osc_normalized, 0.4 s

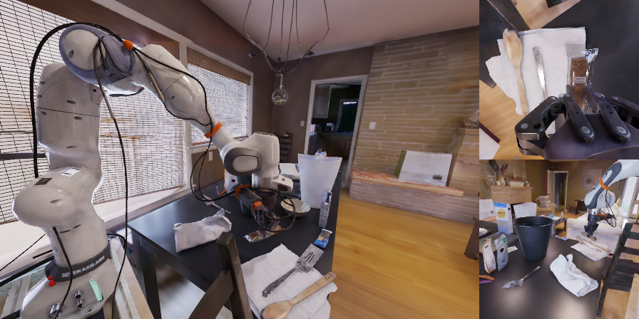R 457 -299 161, 2 -3 -100, 30 95 -2, 28. Camera 25 -601 544, 69 69 -23, 71 -71 1

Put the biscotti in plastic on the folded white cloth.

[0.000, -0.062, -0.349, 0.007, 0.004, 0.011, 0.99]
